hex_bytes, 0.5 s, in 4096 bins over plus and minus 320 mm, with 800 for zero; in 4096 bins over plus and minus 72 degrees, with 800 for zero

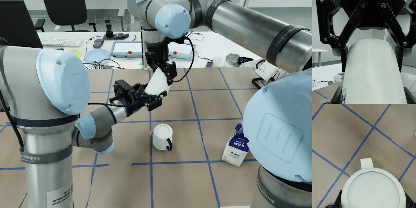R 31 463 618, 17 98 3, 62 -8 -78, 78. L 14 492 602, 77 -2 63, 63 -8 -77, 82. Camera 773, 0 69 72, 100 -1 0

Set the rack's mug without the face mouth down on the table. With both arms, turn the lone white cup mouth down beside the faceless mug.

7FB8008008008008009378028017F77FC8007FF000
